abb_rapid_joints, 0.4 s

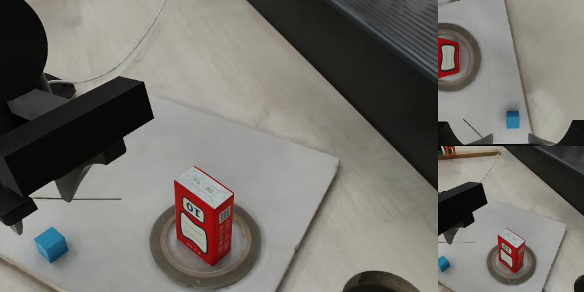R joints -27 83 54 -48 -5 -18, 217 -111 65, 23 -2 -97, -15 -99 -1, 47. Camera 490 -256 358, -40 66 -64, 85 53 1
MoveAbsJ [-27.3,82.8,53.5,-47.9,-5.0,-18.2], vmax, fine, tool0;
g_MoveTo 46.5;

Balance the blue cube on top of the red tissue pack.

MoveAbsJ [-28.1,81.9,50.5,-43.6,-5.4,-19.4], vmax, fine, tool0;
g_MoveTo 46.4;
